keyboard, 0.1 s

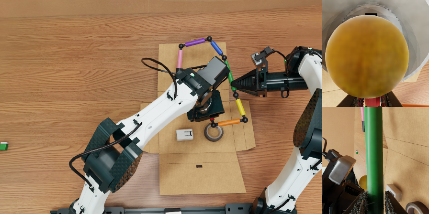R 220 751 359, -93 35 10, 36 92 13, 13. L 145 789 274, 38 93 -3, 92 -37 15, 13. Camera 895, -1 93 36, 100 1 0

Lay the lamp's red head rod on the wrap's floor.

R> x13 L> x13
